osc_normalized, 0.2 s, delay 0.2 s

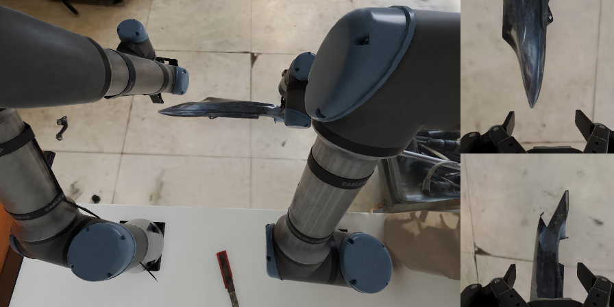R 562 -180 228, 31 0 -95, -95 0 -31, 88. L 570 301 213, 0 0 -100, -100 1 0, 87. Camera 56 4 1019, 31 2 -95, 4 -100 0

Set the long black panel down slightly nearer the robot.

[0.000, 0.000, 0.000, 0.000, 0.000, 0.000, -1.00, 0.001, 0.003, 0.002, 0.000, 0.000, 0.000, -0.99]
